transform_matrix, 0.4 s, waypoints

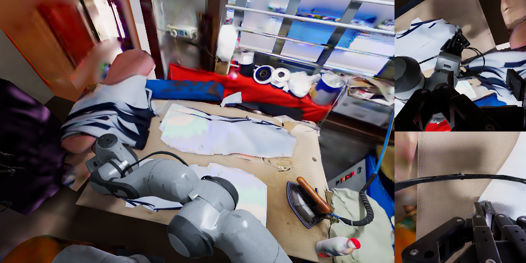R 368 498 38, -3 30 -95, 8 -95 -30, 9. L 224 600 411, 37 -21 -90, 50 86 0, 66. Camera 56 13 951, 57 10 -81, 17 -99 0
right matrix: 0.996 0.082 -0.029 0.368 0.087 -0.949 0.303 0.498 -0.003 -0.304 -0.953 0.038; gripper: 0.009
left matrix: -0.780 0.505 0.371 0.224 0.458 0.863 -0.212 0.600 -0.427 0.005 -0.904 0.411; gripper: 0.066

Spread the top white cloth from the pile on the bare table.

right matrix: 0.996 0.082 -0.027 0.371 0.087 -0.948 0.307 0.499 0.000 -0.308 -0.951 0.021; gripper: 0.000
left matrix: -0.779 0.504 0.372 0.224 0.457 0.864 -0.213 0.600 -0.428 0.004 -0.904 0.411
